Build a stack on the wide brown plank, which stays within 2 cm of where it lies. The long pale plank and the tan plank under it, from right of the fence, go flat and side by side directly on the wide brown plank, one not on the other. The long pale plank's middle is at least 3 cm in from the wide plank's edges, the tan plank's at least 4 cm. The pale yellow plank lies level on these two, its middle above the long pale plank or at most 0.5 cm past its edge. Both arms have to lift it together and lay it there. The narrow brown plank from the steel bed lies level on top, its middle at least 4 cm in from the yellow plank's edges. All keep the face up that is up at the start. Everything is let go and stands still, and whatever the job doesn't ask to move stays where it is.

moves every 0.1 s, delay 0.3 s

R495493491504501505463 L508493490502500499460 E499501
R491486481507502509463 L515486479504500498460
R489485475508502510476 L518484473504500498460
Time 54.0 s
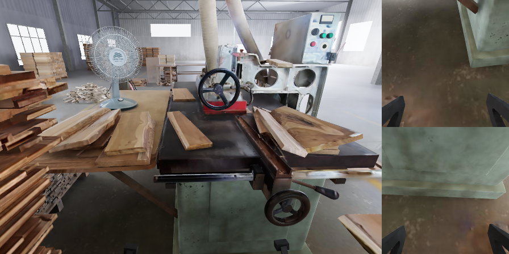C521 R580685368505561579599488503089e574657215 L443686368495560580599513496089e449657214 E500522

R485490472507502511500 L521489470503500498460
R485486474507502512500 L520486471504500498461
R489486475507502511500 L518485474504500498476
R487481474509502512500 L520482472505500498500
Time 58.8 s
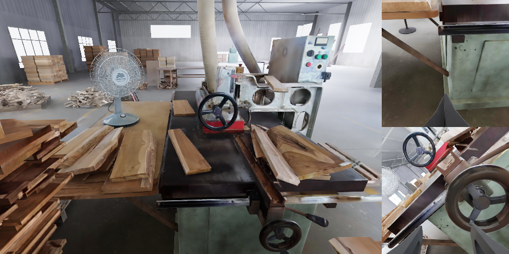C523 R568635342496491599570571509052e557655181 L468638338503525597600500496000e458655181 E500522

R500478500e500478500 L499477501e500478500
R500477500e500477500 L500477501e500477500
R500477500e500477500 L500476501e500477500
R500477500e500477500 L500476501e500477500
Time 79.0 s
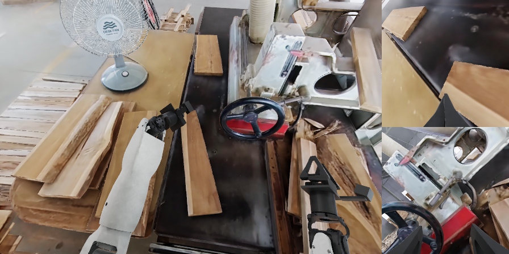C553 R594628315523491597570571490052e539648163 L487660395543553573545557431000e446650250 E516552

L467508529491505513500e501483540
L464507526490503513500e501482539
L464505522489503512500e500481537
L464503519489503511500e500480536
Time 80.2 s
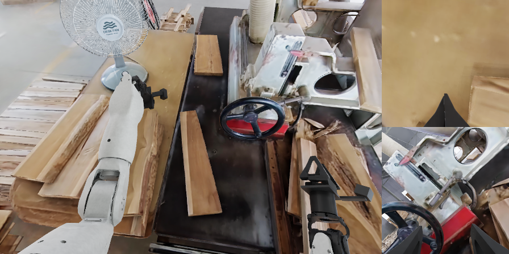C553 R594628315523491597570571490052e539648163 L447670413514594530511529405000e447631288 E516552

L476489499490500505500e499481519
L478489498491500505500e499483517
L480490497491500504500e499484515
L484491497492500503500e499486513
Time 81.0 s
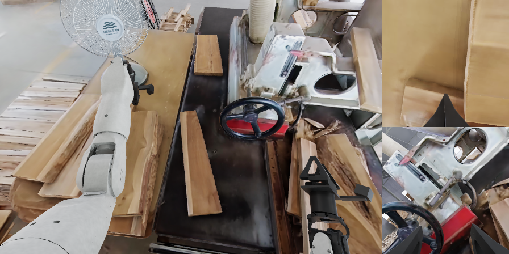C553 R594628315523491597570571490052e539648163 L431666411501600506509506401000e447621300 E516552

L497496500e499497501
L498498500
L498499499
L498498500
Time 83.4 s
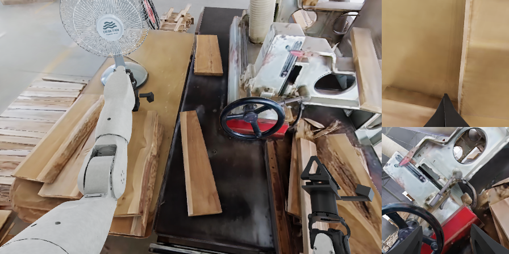C553 R593628315524491597564576492052e545648161 L430676405498600506510506401000e447626295 E516552

R502500500502500510500 L504507471
R500500500502500510500e508499497 L505508470500500500500
R499500500502499510500e512499496 L505509468
R500500500502499509500 L505510467499500499500
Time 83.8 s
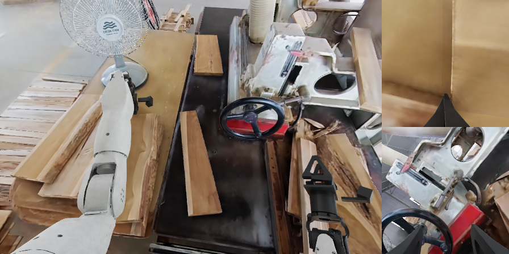C553 R594628315524491597555583494052e546648160 L430675399497599510510510401000e447632287 E516552

R501500500502500509500 L505509469
R500500500502500510500e507499497 L504509469499500499500e493515471
R500501500502499510500e511499496 L504509468e492514470
R501501500501499509500 L501509468499500500500
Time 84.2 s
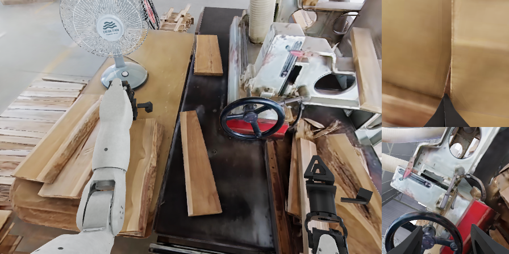C553 R594627315524490597544590498052e546648160 L431675391497599513510513401000e446639278 E516552

R500501500501499509500 L501509467
R501501500502500510500 L503510468499500500500
R500500500502500510500e510499497 L505510468
R500501500501499510500e514499495 L505510467498500500500
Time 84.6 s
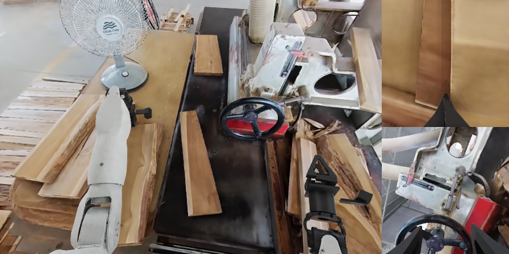C553 R594627315525490596529596502052e546648160 L431675381497599516509517402000e444644267 E516552

R500501500501499509500 L504510467498500499500e493509469
R501501500502499509500 L504510466498500499500e492509468
R499501500502499510500e507499498 L501510466498500500500
R499501501501499510500e511499497 L501509468499500500500
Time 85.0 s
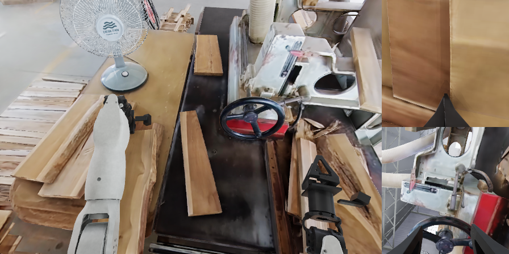C553 R594627315526490596516599506052e546648160 L432675373498598519510520402000e442648258 E516552

R500501500501499509500 L503508469
R500501500500500505500 L504500485501500500500
L503492501503500500500e492499497
Re518499495 L502481511506499500500e490497503
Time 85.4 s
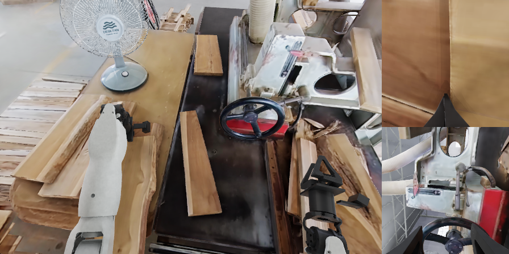C553 R594627315526490596504600509052e546648160 L432675366497597522509522403000e440650251 E516552

Re521499494 L500475513507500501500
L497475512507500501500
L498480509506500500500
L500482507505499500500
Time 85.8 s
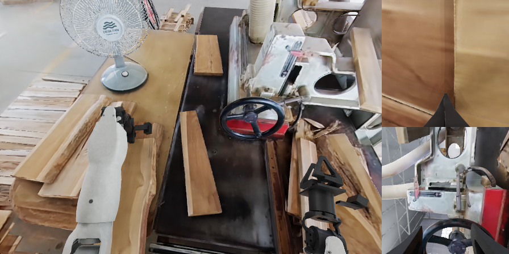C553 R594627315527491596503600509052e547648160 L434670367497596527509527404000e439650249 E516552

L500485505504499500500
L500487504504500500500e489497500
Re509499498 L500489503503500500500e487497499
Re509499498 L497489503503500501500
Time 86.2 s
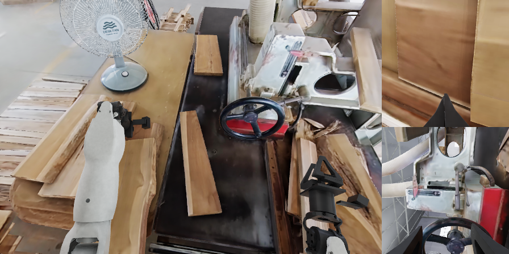C553 R594628315527491596503600509052e550648159 L433664369497594533509533406000e437649250 E516552

L498492501
L501493501502500500500
L502494501502500500500
L502496501e493498498
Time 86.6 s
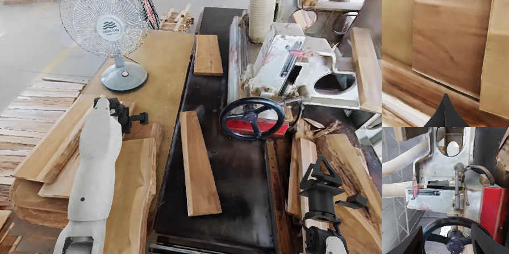C553 R594628315527491596503600508052e552648158 L432660371496593536509536407000e435649250 E516552

L501498501e492498498
hold
hold
hold
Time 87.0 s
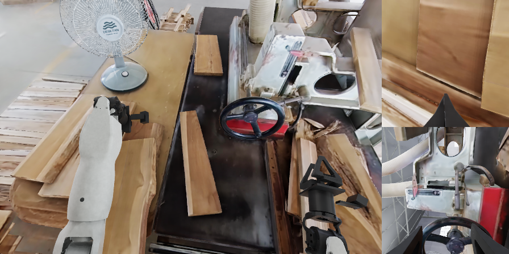C553 R594628315527491596503600508052e552648158 L433659371496593537508537408000e434649250 E516552

hold
hold
hold
hold
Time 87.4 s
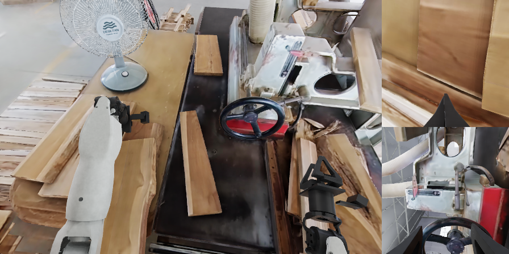C553 R594628315527491596503600508052e552648158 L433659371496593537508537408000e433648250 E516552

hold
L513499508499500499500
L525500517497500498500
L533498524496500497500
L523494518499500497500
L521495517499500497500e505493519
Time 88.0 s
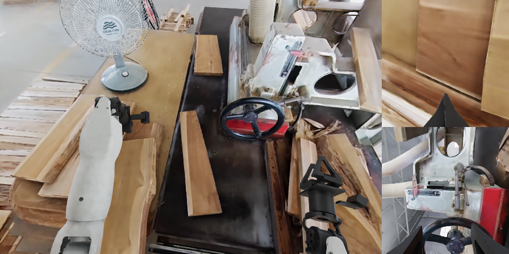C553 R594628315527491596503600508052e552648158 L436660373496593535509536407000e434648253 E516552

L525500517497500497500e505491522
L530501522495500497500
L530495526496500497500
L532495526497500496500
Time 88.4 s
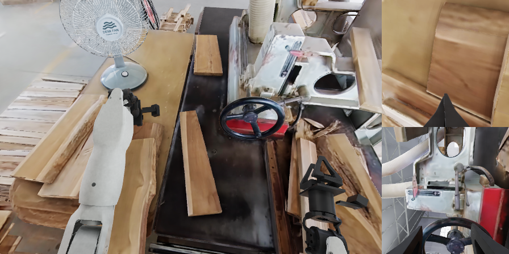C553 R594628315527491596503600508052e552648158 L447661381500595531511531406000e440645263 E516552

L532497522497500496500
L533500521496500496500e513486526
L533501522495500496500e512484527
L526499521496500497500
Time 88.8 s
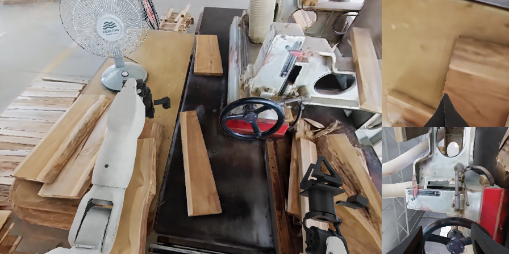C553 R594628315527491596503600508052e552648158 L458661390504596527513526404000e445641273 E516552

L524498522497500497500
L528500522497500497500
L527501518497500497500
L532501518496501497500
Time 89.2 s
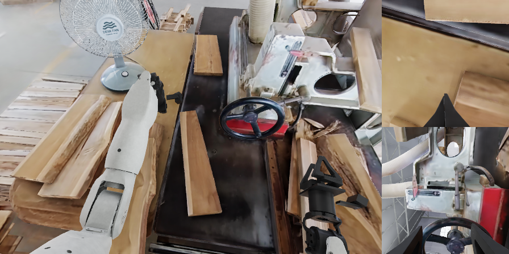C553 R594628315527491596503600508052e552648158 L467662396508597522513521403000e450637281 E516552

L531503521496500496500e516480525
L524501518497500497500e510482520
L523498517498500497500
L522500517497500497500
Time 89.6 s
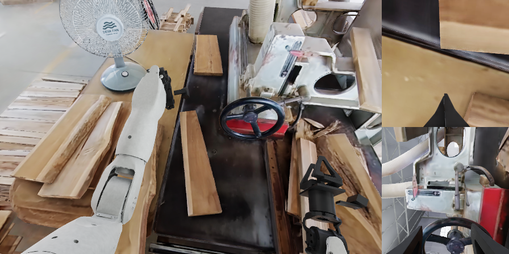C553 R594628315527491596503600508052e552648158 L477665404511598517515515402000e456632288 E516552

L524502516496500497500
L518497511
L515496510
L513499509499501498500
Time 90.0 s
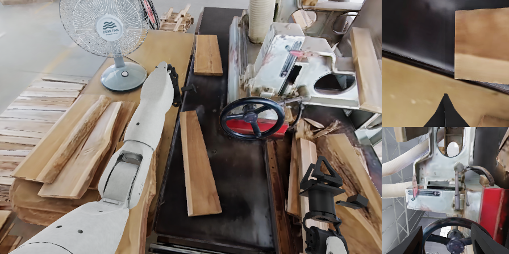C553 R594628315527491596503600508052e552648158 L485668409515598512515510402000e461626295 E516552

L513501507
L514499505498501498500
L512497506
L510496507e501490508
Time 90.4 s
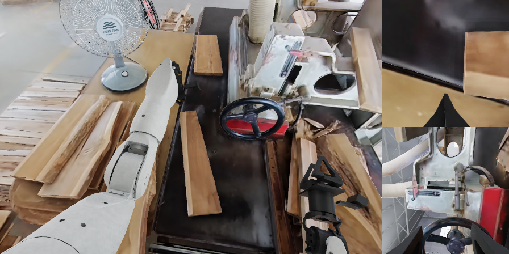C553 R594628315527491596503600508052e552648158 L489669412516598510515508401000e464621299 E516552

L509498506499500499500e500490508
L507498505
L504497506
L503496504
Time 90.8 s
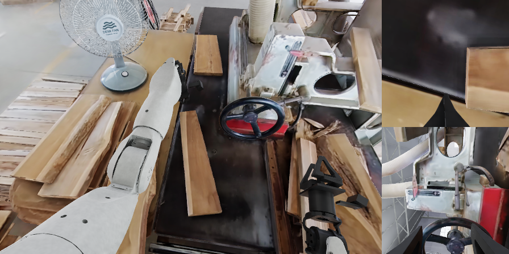C553 R594628315527491596503600508052e552648158 L494669414519598509514506401000e466618302 E516552

L502497502
L500498501
L500498501
L501497501
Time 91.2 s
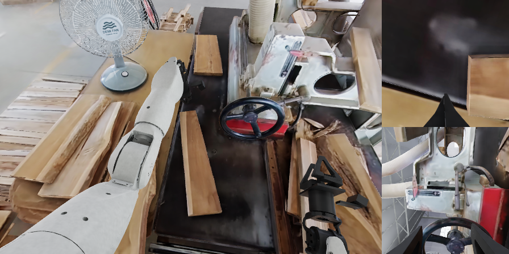C553 R594628315527491596503600508052e552648158 L494669415519598509515506401000e467616304 E516552

L501497501
L500497501
L500498500
L500498500
hold
L501508497500501499500
L501517494500502499500
L501525491499502500500
L502530487498503500500
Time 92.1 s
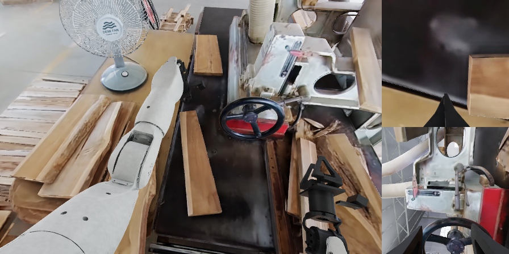C553 R594628315527491596503600508052e552648158 L494669416519598510515507401000e467617303 E516552

L504523482
L504513479
L504507476
L504504474500500500500
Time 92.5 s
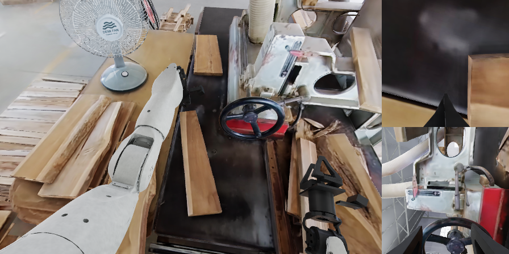C553 R594628315527491596503600508052e552648158 L494677413519598509512506401000e466620300 E516552

L504503474
L504504471
L504505470
L504506470499501500500
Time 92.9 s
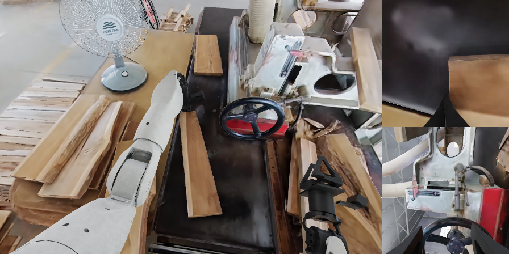C553 R594628315527491596503600508052e552648158 L495677405519598511513509401000e464628292 E516552

L505507469e487517477
L504507468e485515478
L503506468
L500507469
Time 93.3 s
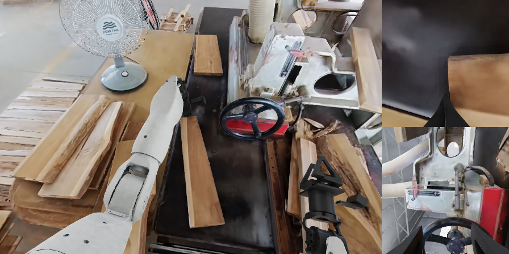C553 R594628315527491596503600508052e552648158 L496677398519597513513511401000e462634285 E516552

L501507469
L503507468498500501500
L504507467e484511478
L504508467e481510479
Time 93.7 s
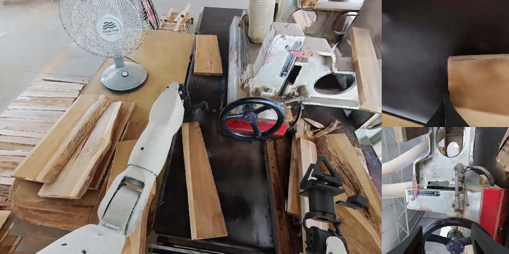C553 R594628315527491596503600508052e552648158 L497676389519597513512511401000e458639278 E516552

L501508467497501500500
L499507469
L502507468
L504507467
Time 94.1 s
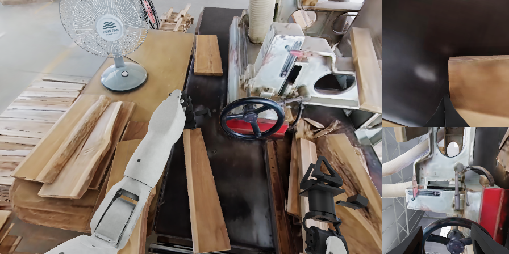C553 R594628315527491596503600508052e552648158 L499677379519597515513512402000e453643270 E516552

L504507467497501500500e481506481
L503507468e479505482
L495499488501500500500
L489492507505499501500
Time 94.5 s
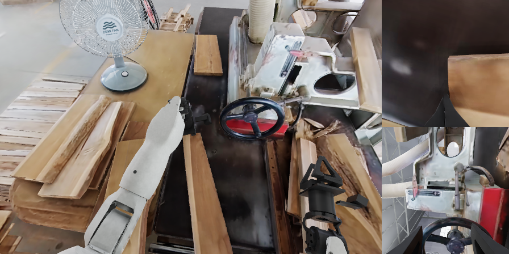C553 R594628315527491596503600508052e552648158 L500677371518597515513513402000e450645265 E516552

L486480515510498501500
L480470519514497501500
L476464517516497502500
L474465513516497503500
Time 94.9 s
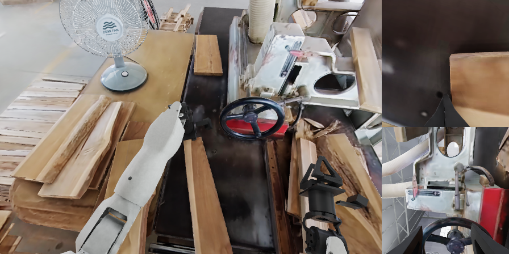C553 R594628315527491596503600508052e552648158 L498675370518596520514518403000e445646262 E516552

L484480505509498502500
L494494499
L499501498
L500502498
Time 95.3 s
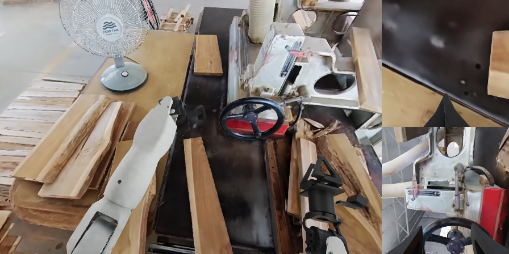C553 R594628315527491596503600508052e552648158 L490661377515590540517538409000e442646261 E516552

L500502498
L500501498
L500501498
hold
hold
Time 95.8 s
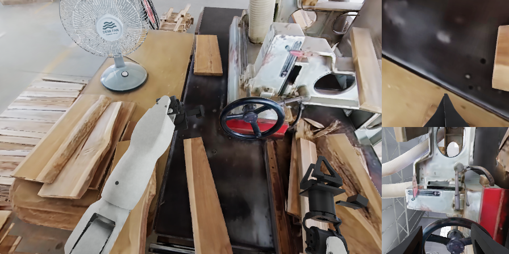C553 R594628315527491596503600508052e552648158 L490661377515590540517538409000e441646261 E516552

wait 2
B496498502
B491497504
B486496505
B483496506
B481495507
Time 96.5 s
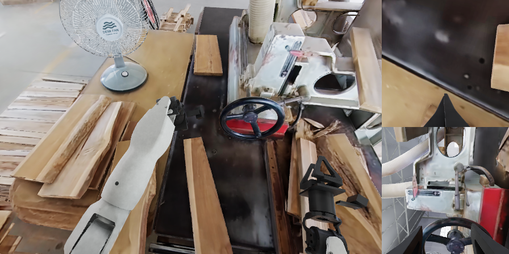C553 R594628315527491596503600508052e552648157 L489662376515590540517538409000e440647259 E516552

B481495507
B481495507
B481495507
B481496506
